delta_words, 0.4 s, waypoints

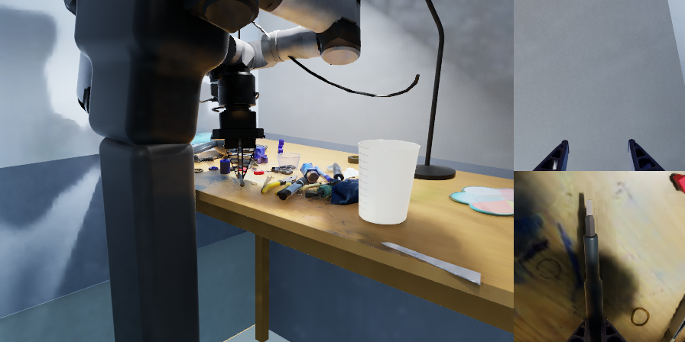R -39 255 1017, 1 99 -14, 99 0 11, 10. L -28 9 1466, 58 14 81, -76 -28 59, 42. Camera 277, 0 24 97, 100 0 0

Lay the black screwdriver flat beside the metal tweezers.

R left 2 down 5 tipaway 0 open 12 L right 0 open 1
